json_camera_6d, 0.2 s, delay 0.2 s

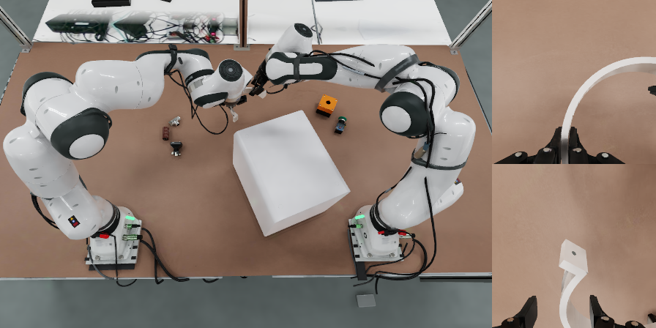R 30 -327 1162, -44 30 85, -16 90 -40, 55. L -64 -248 1131, -5 7 100, 100 -6 5, 10. Camera 1130, 2 -40 -92
{"right": {"position": [0.030, -0.327, 1.162], "rotation": [0.886, 0.308, 0.346, -0.157, 0.902, -0.402], "gripper": 0.055}, "left": {"position": [-0.064, -0.248, 1.131], "rotation": [-0.064, -0.996, 0.062, 0.997, -0.061, 0.055], "gripper": 0.010}}

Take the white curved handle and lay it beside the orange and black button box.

{"right": {"position": [0.024, -0.326, 1.170], "rotation": [0.890, 0.281, 0.359, -0.129, 0.910, -0.394], "gripper": 0.055}, "left": {"position": [-0.064, -0.248, 1.131], "rotation": [-0.064, -0.996, 0.062, 0.997, -0.061, 0.055], "gripper": 0.000}}
